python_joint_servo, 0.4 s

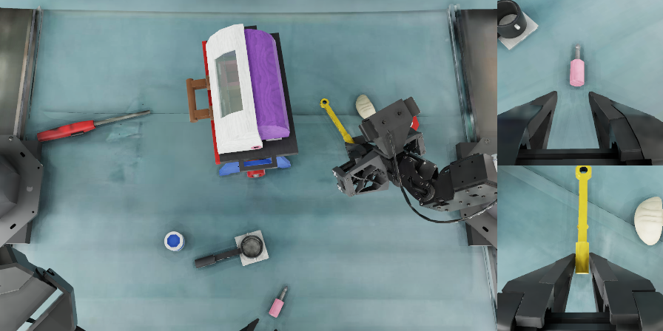R joints 11 0 59 105 -42 -47, 83 -185 47, 59 35 -73, 50 -86 -1, 11. L joints -42 54 -35 47 86 -113, -233 -25 44, 67 -35 -65, -47 -88 -1, 28. Camera -155 2 783, 26 0 -97, 1 -100 0
right.servo_j([0.184, -0.005, 1.024, 1.825, -0.728, -0.823])
right.gripper.move(0.011)
left.servo_j([-0.732, 0.940, -0.607, 0.821, 1.507, -1.972])
left.gripper.move(0.028)

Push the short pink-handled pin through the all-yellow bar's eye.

right.gripper.move(0.000)
left.servo_j([-0.723, 0.940, -0.599, 0.835, 1.490, -1.981])
left.gripper.move(0.030)
